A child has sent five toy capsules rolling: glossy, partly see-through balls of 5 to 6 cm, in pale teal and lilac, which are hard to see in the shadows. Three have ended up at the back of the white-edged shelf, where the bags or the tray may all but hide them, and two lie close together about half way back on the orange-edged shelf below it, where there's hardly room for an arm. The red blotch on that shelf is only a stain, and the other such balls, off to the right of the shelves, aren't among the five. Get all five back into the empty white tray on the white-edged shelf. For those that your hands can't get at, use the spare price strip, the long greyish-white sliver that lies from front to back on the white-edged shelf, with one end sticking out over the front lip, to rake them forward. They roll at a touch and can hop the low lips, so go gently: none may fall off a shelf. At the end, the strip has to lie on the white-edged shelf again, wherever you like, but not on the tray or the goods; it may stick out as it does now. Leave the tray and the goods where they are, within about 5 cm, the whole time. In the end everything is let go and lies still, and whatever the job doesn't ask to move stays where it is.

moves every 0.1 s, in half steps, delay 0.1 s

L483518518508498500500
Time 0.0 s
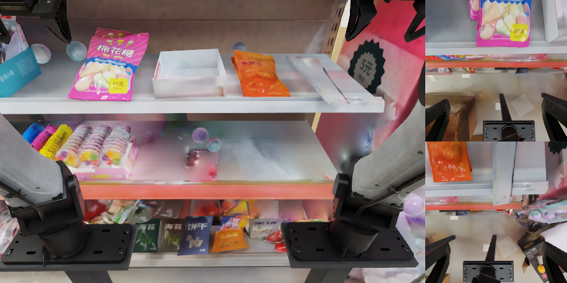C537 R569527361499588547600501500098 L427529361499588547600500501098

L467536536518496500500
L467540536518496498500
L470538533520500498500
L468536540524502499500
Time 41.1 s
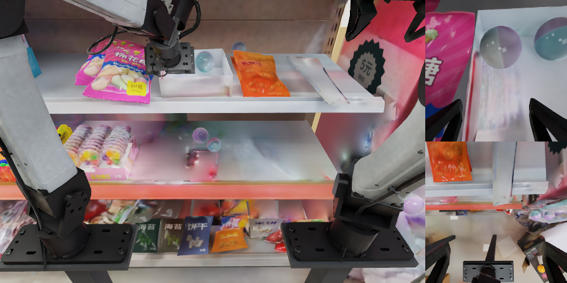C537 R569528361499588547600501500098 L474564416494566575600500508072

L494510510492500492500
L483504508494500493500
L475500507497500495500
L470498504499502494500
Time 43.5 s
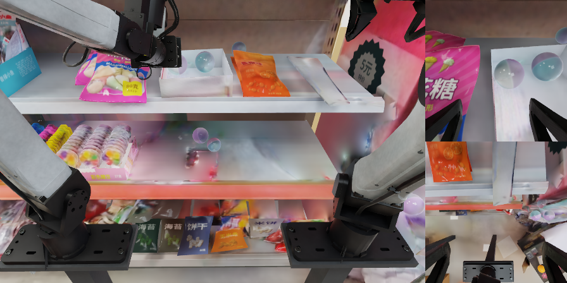C537 R569528361499588547600501500098 L468553415499540592600499501072

L500508500
L500506500
L500506502
L500506502
L500506502
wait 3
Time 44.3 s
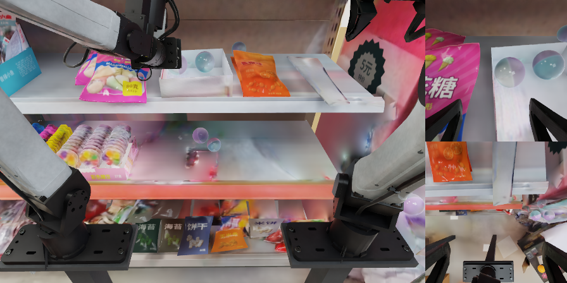C537 R569528361499588547600501500098 L468554416499540591600499501072

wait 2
L498494490
L496490480496498501500
L490482473
L488466472502496498500
L473458469503492495500
L461464463501490496500
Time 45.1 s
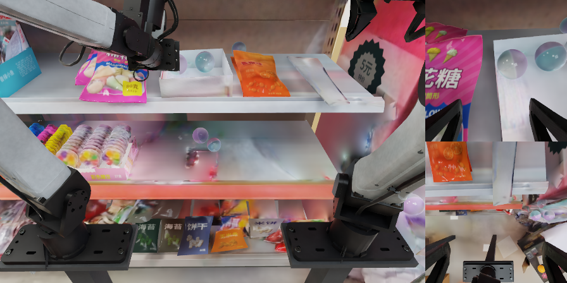C537 R569528361499588547600501500098 L466554411497545589600502502072

L447468456499488494506
L436470451497488495506
L425474447494486493523
L427474448494488493521
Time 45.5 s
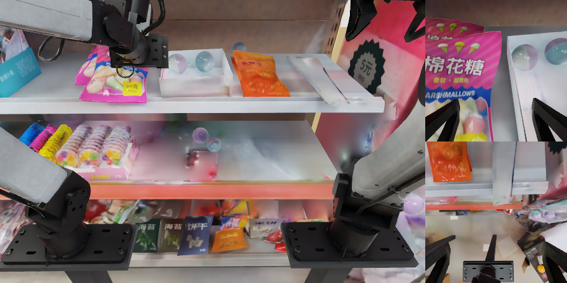C537 R569528361499588547600501500098 L458551404493548588600503506083

L446478459494492493510
L449480456492492492500
L449478452490490492500
L457466464498492490500
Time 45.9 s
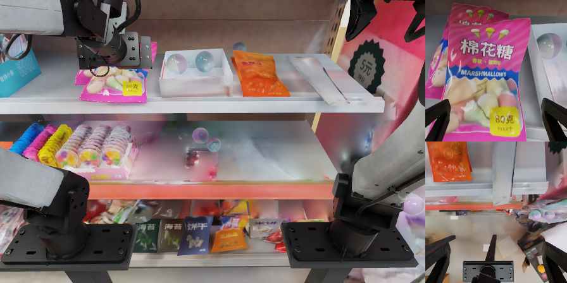C537 R569528361499588547600501500098 L446552394486557581599505514097

L457452464502490489500
L452450457498488490500
L464452467500490492500
R503526516506500501500 L465448471504490491500
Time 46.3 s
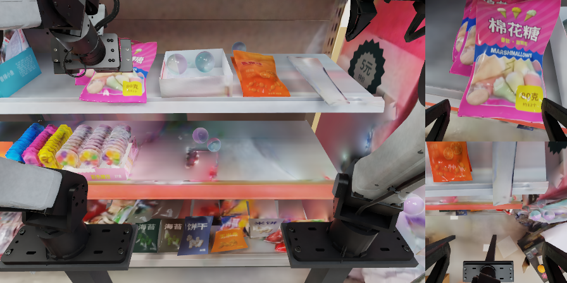C537 R569528361499588547600501500098 L438550387481563576598504521098

R506552529514502499500 L461454463500488490500
R504560526511500502500 L462456465500488490500
R501566522509502504492 L467448470502488491500
R501568531513500503492 L466450468500488492500
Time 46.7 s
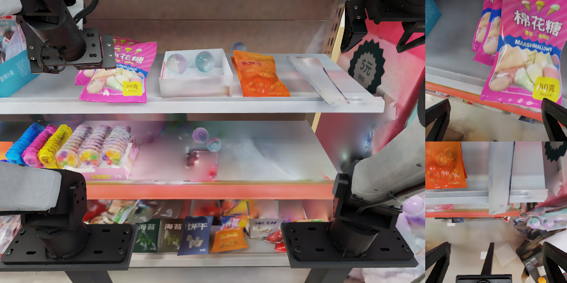C537 R571535367501584555600499500095 L431548381477568570596503528098

R502578530513502505500 L462450465498486492500
R501580531513502505495 L460446468498486490500
R500578529513502505495 L461446472498486490500
R501572522511502506500 L466448477498488492500
